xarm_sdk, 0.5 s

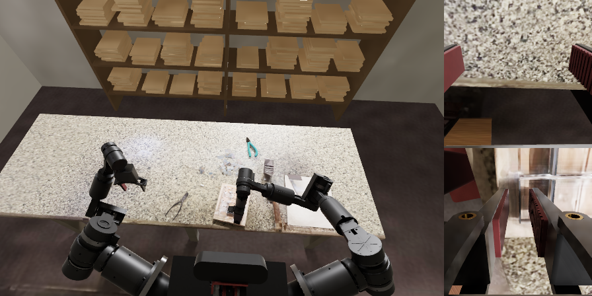R 284 -49 37, 0 0 -100, 98 -19 0, 19. L 366 480 151, -3 2 -100, 4 -100 -2, 86. Camera -91 16 1249, 56 3 -83, 6 -100 0
right.set_servo_cartesian([283.9, -49.0, 36.8, -179.9, 0.0, 79.2])
right.set_gripper_position(184)
left.set_servo_cartesian([366.0, 479.9, 150.9, -178.9, 1.8, 2.1])
left.set_gripper_position(850)

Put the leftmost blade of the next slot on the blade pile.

right.set_servo_cartesian([286.0, -48.1, 44.0, -179.9, 0.0, 79.2])
right.set_gripper_position(0)
left.set_servo_cartesian([366.1, 479.8, 150.9, -178.9, 1.8, 2.0])
